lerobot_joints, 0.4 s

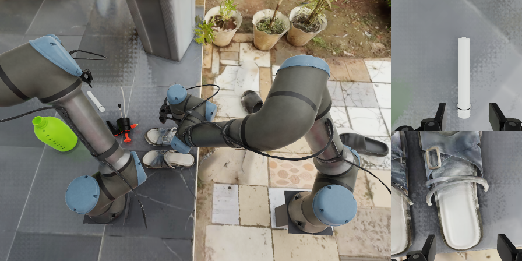R joints -23 -128 -100 -44 90 -19, 368 114 231, 0 0 -100, 100 -8 0, 71. L joints -55 -121 -102 -49 90 -8, 564 639 279, -1 -1 -100, 69 -73 0, 51. Camera -114 0 1269, 42 5 -91, 5 -100 -3
{"right_j1.pos": -23.4, "right_j2.pos": -128.2, "right_j3.pos": -99.9, "right_j4.pos": -43.8, "right_j5.pos": 90.4, "right_j6.pos": -19.1, "right_grip.pos": 81, "left_j1.pos": -54.8, "left_j2.pos": -121.3, "left_j3.pos": -101.9, "left_j4.pos": -48.8, "left_j5.pos": 90.4, "left_j6.pos": -8.2, "left_grip.pos": 58}

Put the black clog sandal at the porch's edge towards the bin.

{"right_j1.pos": -27.6, "right_j2.pos": -119.4, "right_j3.pos": -102.2, "right_j4.pos": -50.1, "right_j5.pos": 90.8, "right_j6.pos": -4.5, "right_grip.pos": 32, "left_j1.pos": -54.8, "left_j2.pos": -121.3, "left_j3.pos": -101.9, "left_j4.pos": -48.8, "left_j5.pos": 90.4, "left_j6.pos": -8.2, "left_grip.pos": 58}
